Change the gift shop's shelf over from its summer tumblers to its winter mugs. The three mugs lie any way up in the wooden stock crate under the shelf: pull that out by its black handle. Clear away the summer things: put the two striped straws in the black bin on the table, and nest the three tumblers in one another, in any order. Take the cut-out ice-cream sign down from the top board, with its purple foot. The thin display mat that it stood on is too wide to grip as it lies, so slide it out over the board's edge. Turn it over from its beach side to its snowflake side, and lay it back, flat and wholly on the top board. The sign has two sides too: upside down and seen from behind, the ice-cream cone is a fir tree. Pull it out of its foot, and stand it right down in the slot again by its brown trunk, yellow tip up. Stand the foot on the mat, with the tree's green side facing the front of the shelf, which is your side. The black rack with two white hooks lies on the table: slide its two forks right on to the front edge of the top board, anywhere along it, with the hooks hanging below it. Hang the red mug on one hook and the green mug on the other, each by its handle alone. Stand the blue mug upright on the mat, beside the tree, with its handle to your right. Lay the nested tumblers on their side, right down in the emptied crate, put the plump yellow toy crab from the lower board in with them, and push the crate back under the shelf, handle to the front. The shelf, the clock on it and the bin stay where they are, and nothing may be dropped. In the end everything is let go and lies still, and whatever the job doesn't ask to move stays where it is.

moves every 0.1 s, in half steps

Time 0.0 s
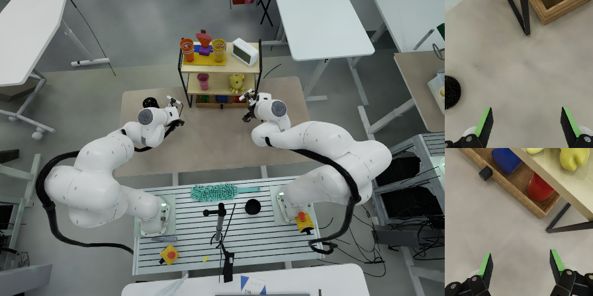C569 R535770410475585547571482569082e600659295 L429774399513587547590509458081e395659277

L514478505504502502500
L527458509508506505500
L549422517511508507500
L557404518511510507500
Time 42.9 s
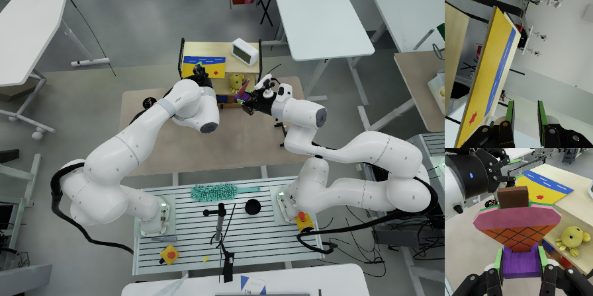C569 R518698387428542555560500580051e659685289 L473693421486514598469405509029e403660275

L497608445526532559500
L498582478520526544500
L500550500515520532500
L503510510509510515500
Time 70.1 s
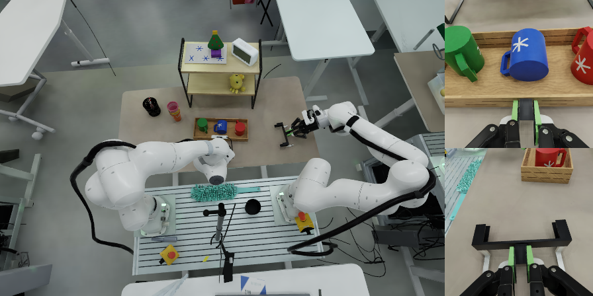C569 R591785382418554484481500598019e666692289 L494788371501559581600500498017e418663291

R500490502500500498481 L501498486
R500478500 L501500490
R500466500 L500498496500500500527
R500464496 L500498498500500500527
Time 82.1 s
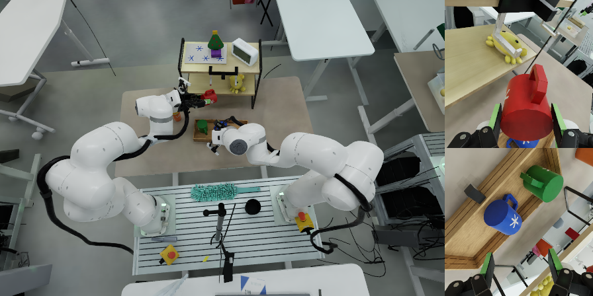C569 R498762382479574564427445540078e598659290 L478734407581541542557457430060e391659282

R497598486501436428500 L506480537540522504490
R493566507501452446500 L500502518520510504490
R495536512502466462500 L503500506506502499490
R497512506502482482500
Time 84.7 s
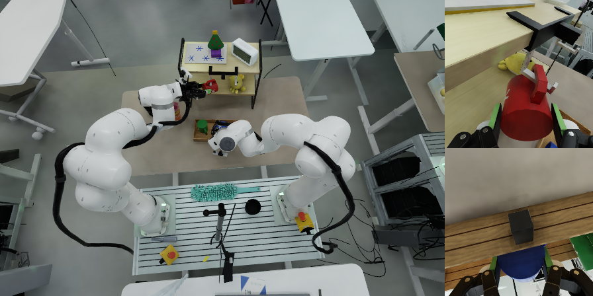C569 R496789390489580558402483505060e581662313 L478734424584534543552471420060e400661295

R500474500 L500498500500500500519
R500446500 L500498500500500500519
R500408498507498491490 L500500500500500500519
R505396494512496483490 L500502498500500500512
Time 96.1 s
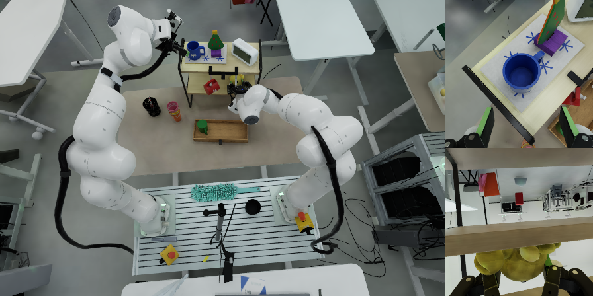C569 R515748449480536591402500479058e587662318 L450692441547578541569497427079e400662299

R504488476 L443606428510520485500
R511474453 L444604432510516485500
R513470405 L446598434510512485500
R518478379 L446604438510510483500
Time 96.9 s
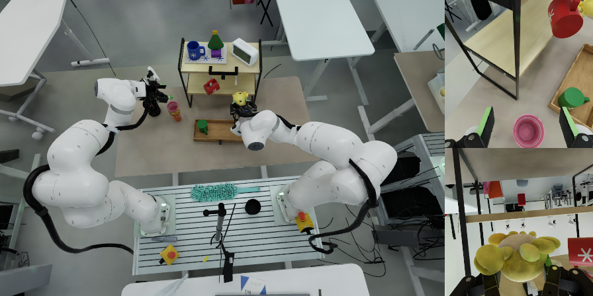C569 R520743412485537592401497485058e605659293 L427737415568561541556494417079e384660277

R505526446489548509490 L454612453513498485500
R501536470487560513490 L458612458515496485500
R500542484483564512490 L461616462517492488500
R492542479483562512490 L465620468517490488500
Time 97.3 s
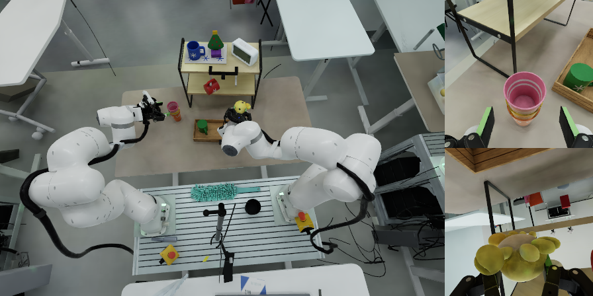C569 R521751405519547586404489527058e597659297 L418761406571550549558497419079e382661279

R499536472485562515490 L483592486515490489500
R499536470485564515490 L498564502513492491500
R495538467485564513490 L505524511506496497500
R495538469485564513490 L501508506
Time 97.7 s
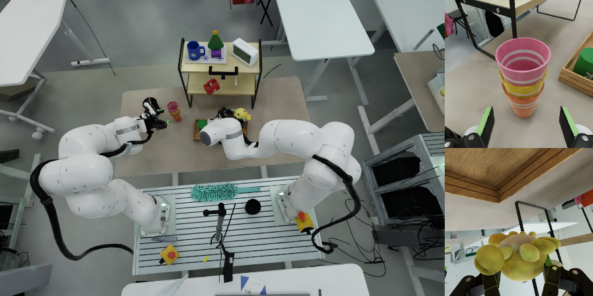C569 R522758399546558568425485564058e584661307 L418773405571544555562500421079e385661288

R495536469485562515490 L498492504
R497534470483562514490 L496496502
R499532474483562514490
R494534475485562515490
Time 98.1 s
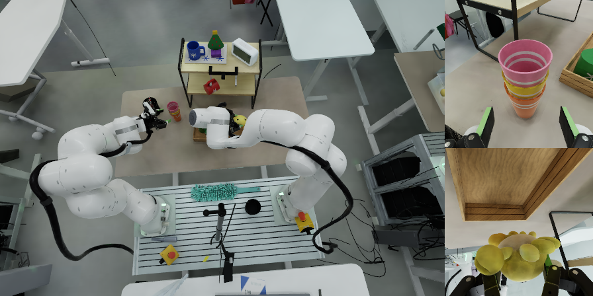C569 R522767392564571530468488594058e572666318 L417773405571543556562500421079e385661287

R494524483489548511490
R497514492491534507490
R498504496496516504490
Re503504512
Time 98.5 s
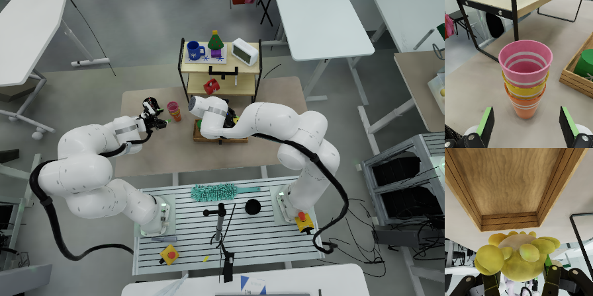C569 R522770390565575513489493599058e568669323 L417772405571543555562500421079e385661287

hold
hold
hold
hold
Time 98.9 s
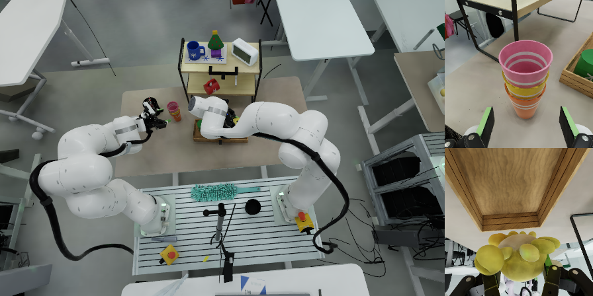C569 R522770390565575513489493599058e569669324 L417772405571543555562500421079e385661287

hold
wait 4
R500522500 L519510514
R500546500 L537522530
R500562500 L548530539
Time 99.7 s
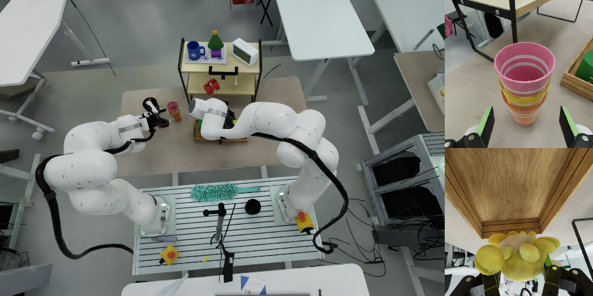C569 R522775390565575513489493599058e567670325 L422775408571544555561499421079e388661292

R500556502 L542528538
R500530502 L524512524
R500518500 L515508515
R500506500 L508502505502498500460
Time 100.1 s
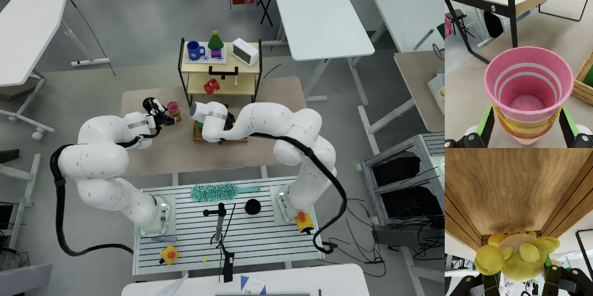C569 R521781390565575513489493599058e566672327 L427778413571544555561500421079e394662299

R500504500 L504500502502500500460
R500502500500500500522 L498500500500500500460
R500500500500500500522 L498500500500500500460
R500500500500500500522 L498500500500500500460
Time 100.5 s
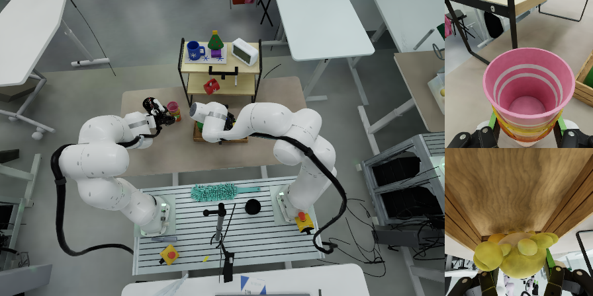C569 R521782390565575513489493599065e565672327 L427778413571543555561500421061e395662300

R500500500500500500515 L500500500500500500460
R494474499500500500507 L500500500500500500460
R486446497
R475418493496480502500
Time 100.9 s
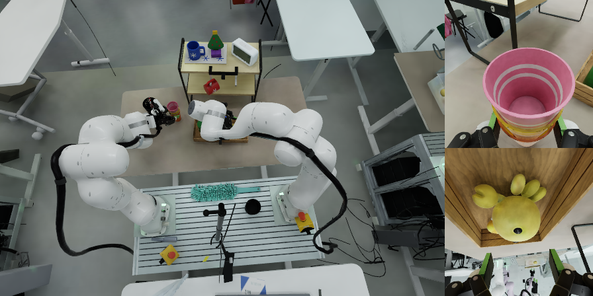C569 R520777391565575514489492599080e566672326 L427778413571543555561500421061e395662300

R469416491490462503500
R456442494488440503500
R446466501484424502500
R435490504482418504500
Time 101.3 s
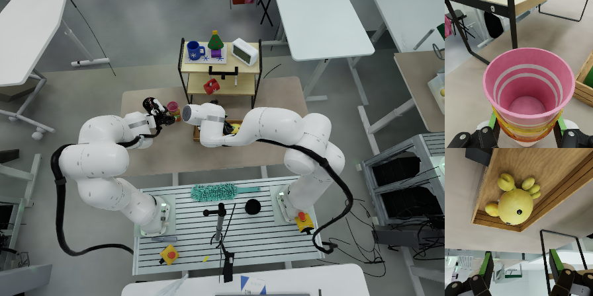C569 R508764390551579534443502582080e572666318 L427778413571543555561500421061e395662300

R434492502482420504500
R429496505482420504500
R427504503482418504500
R427512505482420504500
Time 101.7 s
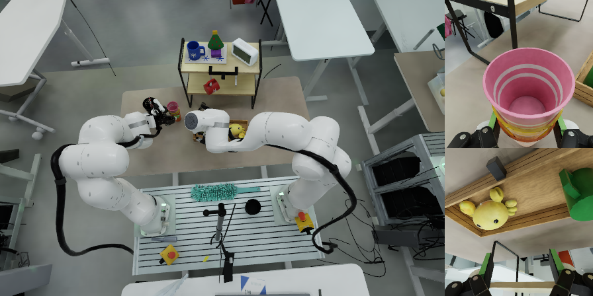C569 R492764390524586545406509534080e576664314 L427778413571543555561500421061e395662300

R427512505482420504500
R427518503482420504500
R428522501480420504500
R435528506480420504500
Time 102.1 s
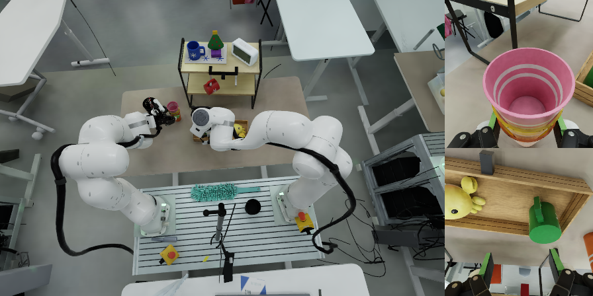C569 R476767391496592540404508474080e577664315 L427778413571543555561500421061e395662300

R437534506480418504500
R459530506483438504500
R476526504488454503500
R490512499494476501500
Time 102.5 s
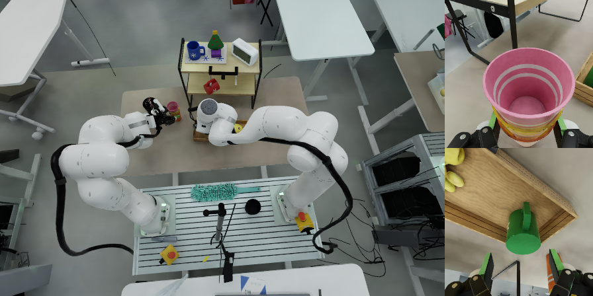C569 R469773392481595526422502437080e575666320 L427778413571543555561500421061e395662300

R496502498496494502500
R500496498
hold
hold
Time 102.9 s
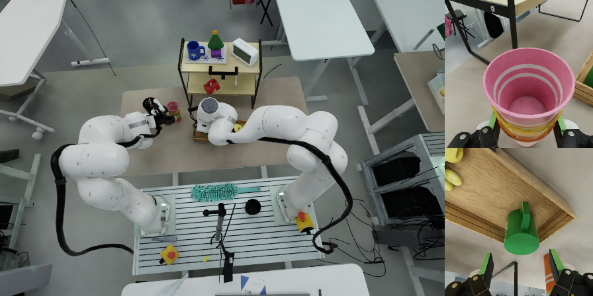C569 R469773392480595525423501436080e575666321 L427778413571543555561500421061e395662300

hold
hold
hold
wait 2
R496522504
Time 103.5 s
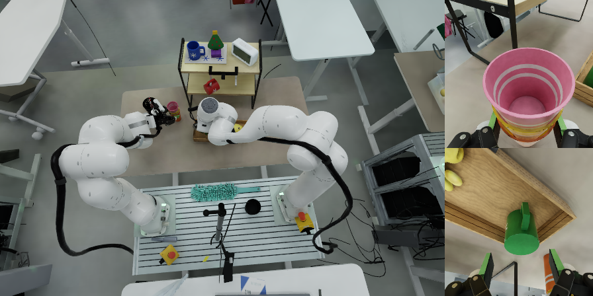C569 R469773392480595524423501436080e575666321 L427778413571543555561500421061e395662300

R491542509
R487554515
R486548517
R489528513
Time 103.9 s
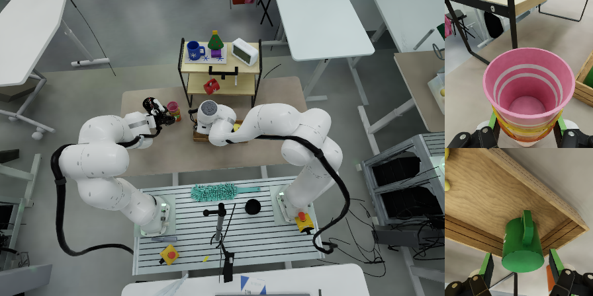C569 R468782394481595524423500436080e571669326 L427778413571543555561500421061e395662300

R491520507
R493510505502500500460
R496504504502498500460
R496500504502500500460
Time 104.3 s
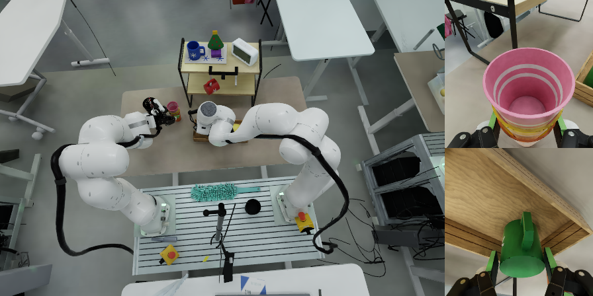C569 R467784395480595524423501436064e570670327 L427778413571543555561500421061e395662300

R498500504500500500460
R498502502500500500460
R498502502500500500460
R498474502500500500460
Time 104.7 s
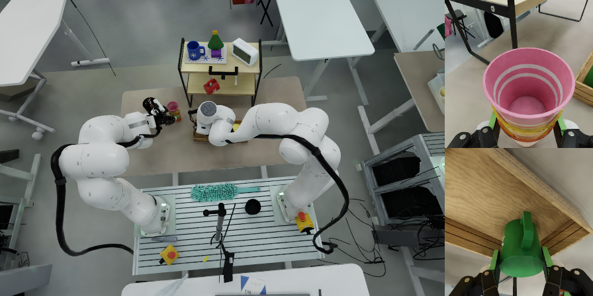C569 R467784395480595524423501436060e571669327 L427778413571543555561500421061e395662300

R498446500
R504408498498506504490
R509394495493512507490
R536402502480536524490
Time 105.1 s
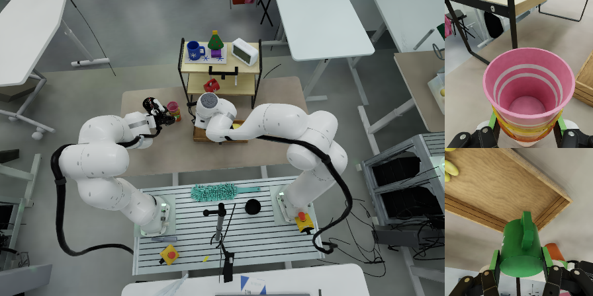C569 R467766395477595523418494444060e576665320 L427778413571543555561500421061e394662299

R560416506466558539490
R581432512463564545490 L500476500
R578440506465562545490 L500452500
R570450503465562545490 L521430472497518510490
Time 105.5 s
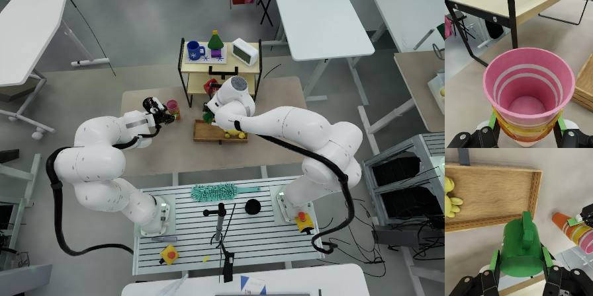C569 R482751398456589514410457493060e588660307 L428773413572544554559501420061e392661295

R571454509465562547490 L540432440496538522490
R569460511465564545490 L560452415493544531490
R565462510467564545490 L565464412497540536490
R561466510467564545490 L579480411498532544490
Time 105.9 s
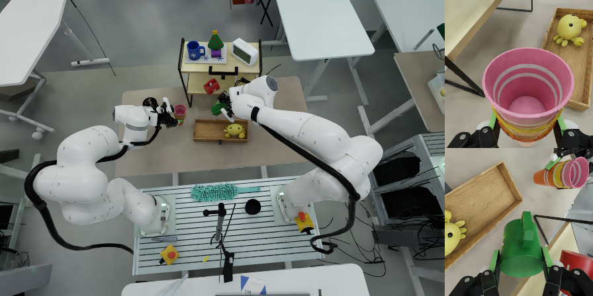C569 R496743401437575519438436545060e596659296 L441764396572562530531509406061e384660279

R559468510467564545490 L580482417500526546490
R557470514467564545490 L583490430501520550490
R553472513467564545490 L582500440499516554490
R551476513467564545490 L579508470501508556490
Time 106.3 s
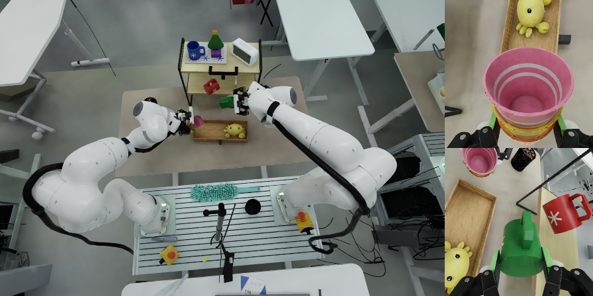C569 R508736405427559535491440580060e603659287 L458763382548585521511517402061e387660272

R549478515467564545490 L578516487501504554490
R542480520467564545490 L563528516499500554490
R538484522465564545490 L551532529497496554490
R524490518475550534490 L534532543495494554490
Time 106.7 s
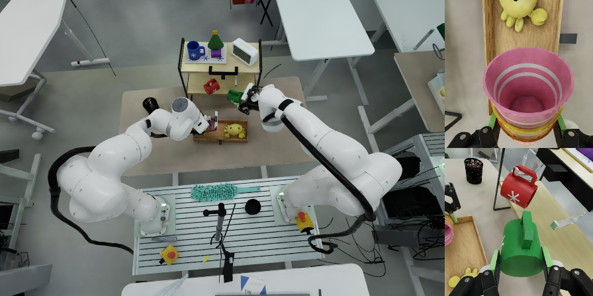C569 R517733410431547555545467583060e606660284 L471770383513597518503518402061e402660282

R511492515484534523490 L526532547495492554490
R501496508491516511490 L515526534496492542490
R501500506498506504490 L510514523499494530490
L501502506499498512490
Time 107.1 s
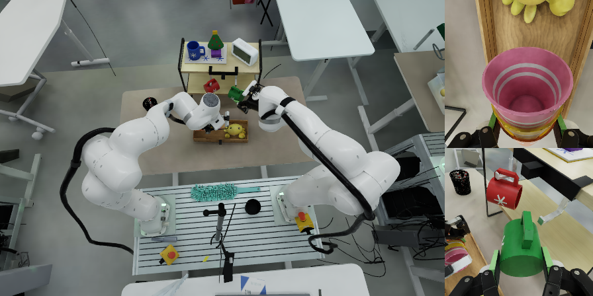C569 R517732411434545560556476579060e605660284 L473776389486598515503516401061e410663298

L500494502
L502494500
hold
L502496498
L502496500
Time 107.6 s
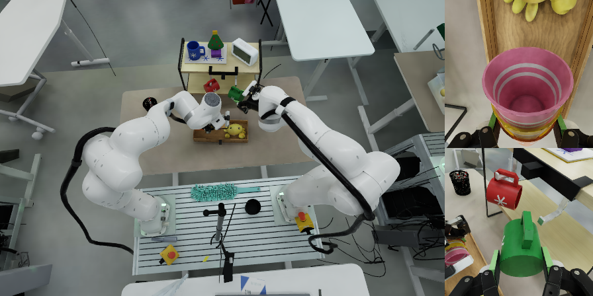C569 R517732411434545560556476579060e605660284 L473775389485598515503516401061e410663299

hold
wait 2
R501498510 L502518500501500508490
R500496518 L500536500502500516490
R499496532 L502550502502498522490
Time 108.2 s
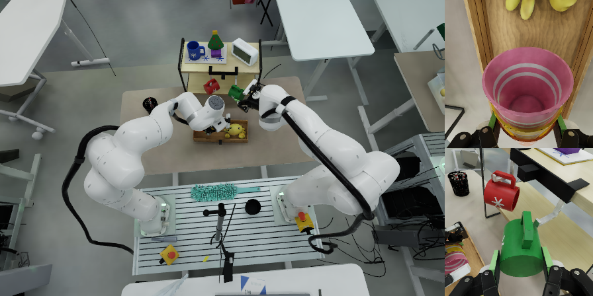C569 R518731413434545561556475579060e604660285 L473780388478596515502516401061e412665302

R498502540 L505548507502498520490
R498502542 L501538506502498520490
R498500540 L502536504502500518490
R499502526 L502526504503500510490
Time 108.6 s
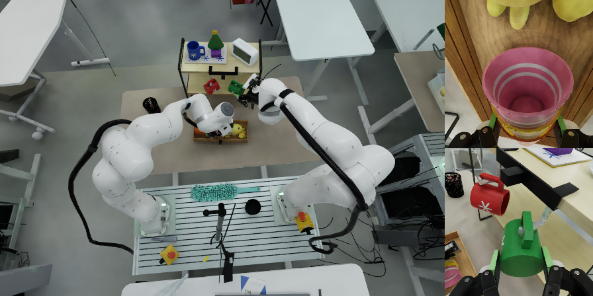C569 R518731421434545561556475579060e601659291 L474789389466593516500517401061e417669309

R500508516 L501516506
R499512510 L498504504
R499512512
R497508510 L498502502500500500517
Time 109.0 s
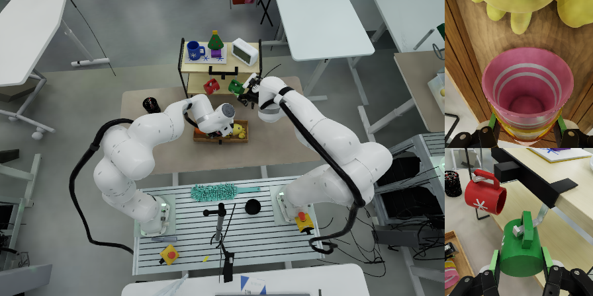C569 R518733422434545561556475579060e600659293 L474790389466593517500518402061e418669310

R497502506 L498502502500500500517
L498502502500500500517
L500502500500500500511
L504476498
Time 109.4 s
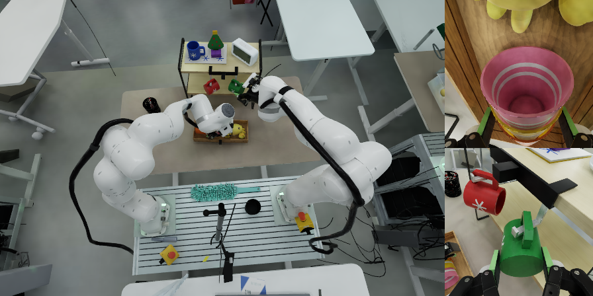C569 R517733423434545561556475579060e600659293 L474789389466593517500518402078e418669310

L506448499
L510422479508490505500
L514422459513480509500
L528470422531466507500
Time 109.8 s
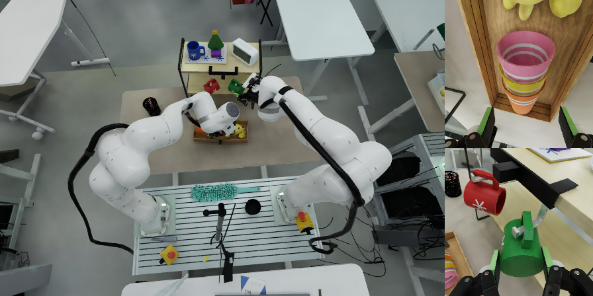C569 R517733423434545561556475579060e600659293 L475777386463591519506523403078e416666304

L522502444528474503500
L519528431534474499500
L510514461524476496500
L524514444540476486500
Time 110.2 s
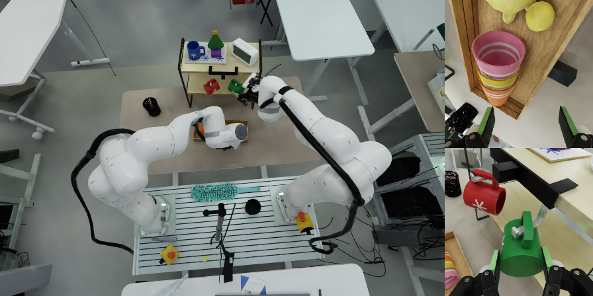C569 R517733423434545561556475579060e600659293 L481779372458585532528546416078e418665298

L526518440549468473500
L517520451538480480500
L518518458535482473500
L526514476544472456500
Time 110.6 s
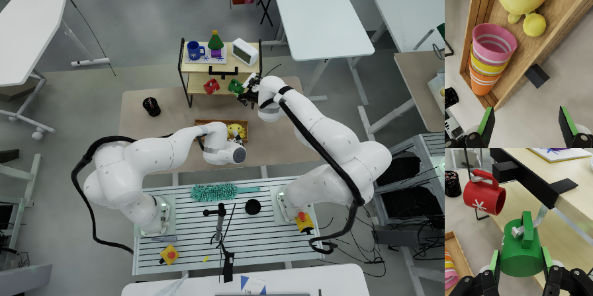C569 R517733423434545561556476579060e600659293 L485782363465581547549559436078e416663292

L529520471550474445500
L525516474545476448500
L518506498530484465500
L515506512526482460500
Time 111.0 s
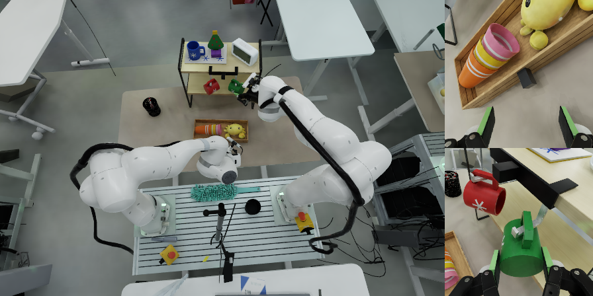C569 R517733423434545561556476579060e600659293 L490785359483572567579551466078e414662287

L519504516529478449500
L513504513524486460500
L503506512522484460500
L507498513515486467500
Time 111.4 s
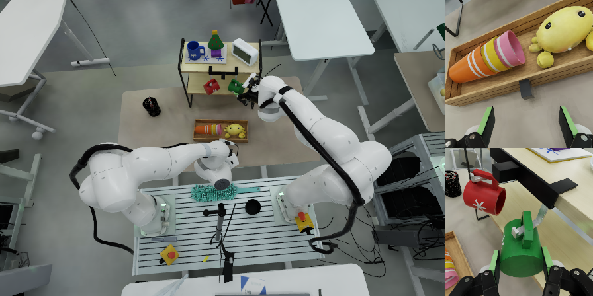C569 R517733423434545561556476579060e600659293 L493785362494563577595528484078e414662287

L504504517520486460500
L505504511513486467500
L507502513515490471500
L503504510513486471500
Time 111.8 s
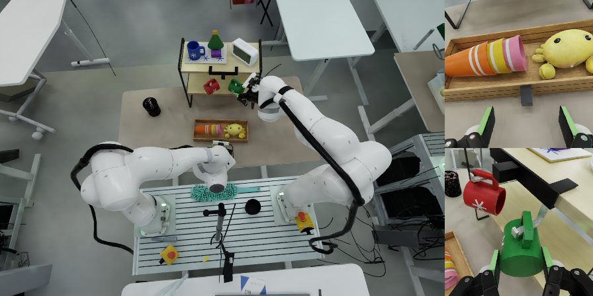C569 R517733423434545561556476579060e600659293 L493786364501556583600505496078e415662288

L503500508510492481500
L500504502503498494500
hold
hold
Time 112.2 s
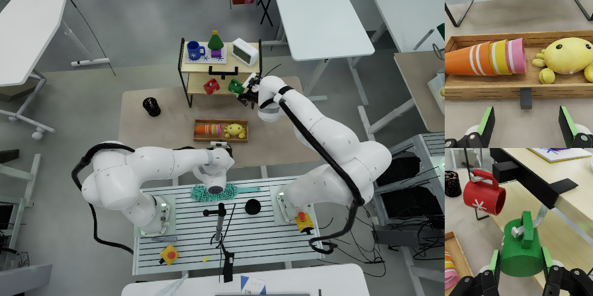C569 R517733423434545561556476579060e600659293 L493786364502553585600500498078e416662289

hold
hold
R500500500500500500520 L501506512
R500500500500500500520 L502514522
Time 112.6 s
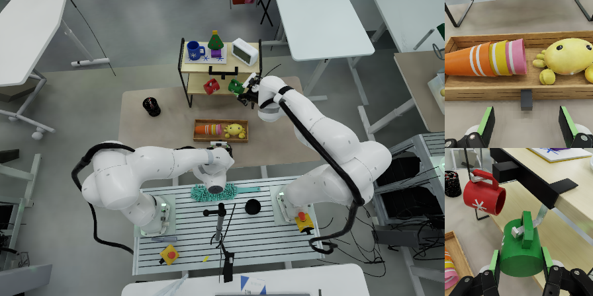C569 R517733423434545561556475579064e600659293 L493786366502553585600500498078e416663290

R500500500500500500520 L503522528
R500502500500500500513 L503524526
R513494487 L504516520
R524484476 L502512518
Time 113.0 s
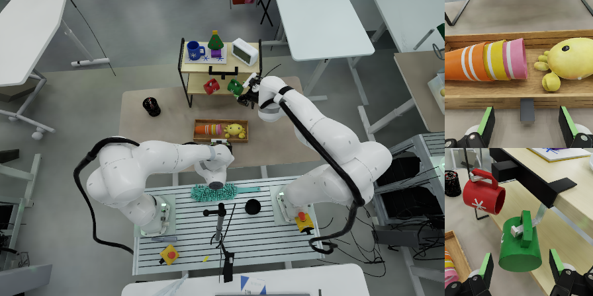C569 R519733422435545561556475579080e601659292 L493790370502553584600500498078e419664295

R531478469 L502506516
R527480468 L502504518
R524488458 L503500530
R522488442 L502502542
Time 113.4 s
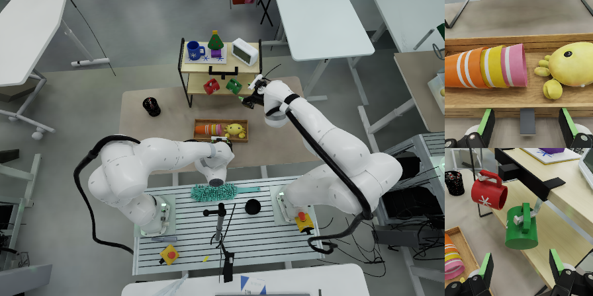C569 R524729415434545561556476579080e606660284 L494790375502553585600500498078e420665297

R515490453 L502502562
R508494481 L501502572
R500502504 L503502577
R500502504 L503502575
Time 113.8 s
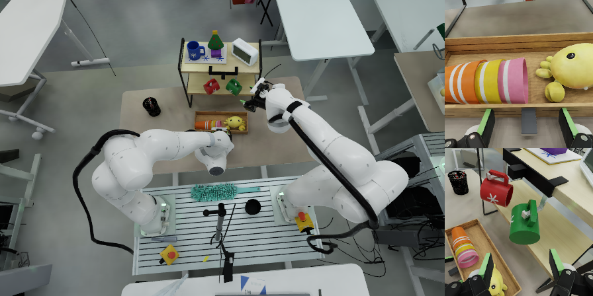C569 R525728411434545561556476579080e610662279 L493791389502553585600500498078e420667304

L505502573
L505502575
L503502575
L503502575
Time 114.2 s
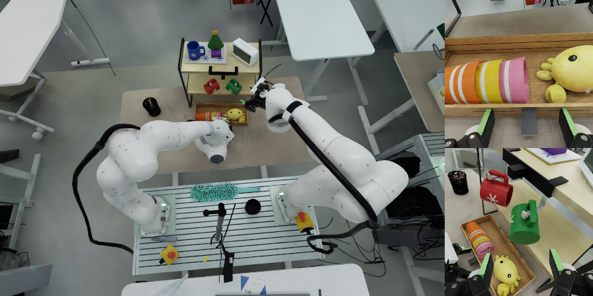C569 R525728411434545561556476579080e610662279 L493791402502553585600500498078e421670310

L503502575
L505502575
L503502575
L503502575
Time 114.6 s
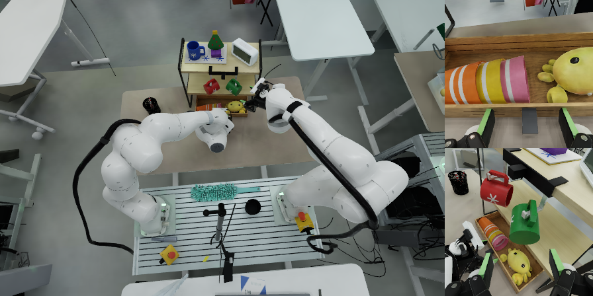C569 R525728411434545561556475579080e610662278 L493791419502553585600500498078e422675318

L503502575
L505502575
L504502565
L503502553
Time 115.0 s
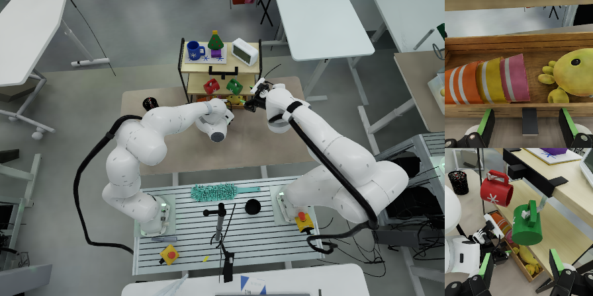C569 R525728411434545561556475579080e610662278 L493791432502553585600500498078e423680325

L503502534
L504502524
L503502510
L502500504
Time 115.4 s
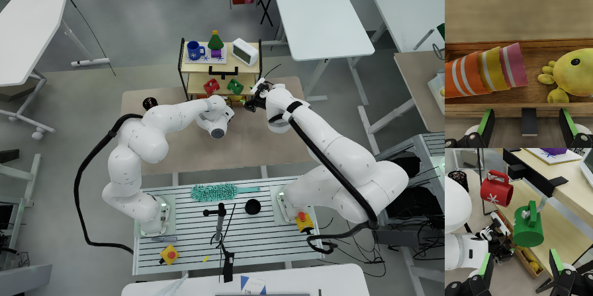C569 R525728411434545561556475579080e610662278 L494791436502553585600500498078e423681326

L500494482
L500488464
L499478430
L496470413
